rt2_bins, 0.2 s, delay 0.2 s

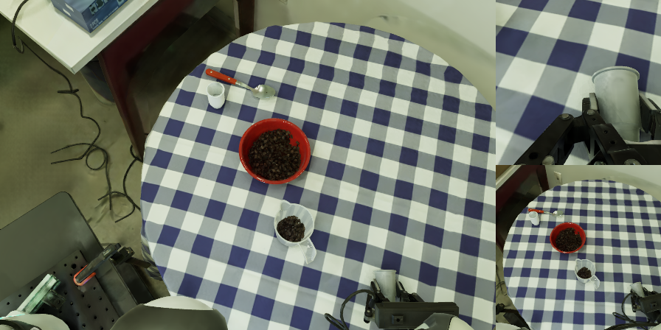R 624 -301 20, 44 60 -67, 80 -60 -1, 41. Camera 346 -188 928, 21 29 -93, 80 -60 0

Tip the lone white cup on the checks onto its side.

0 128 128 128 128 127 128 40
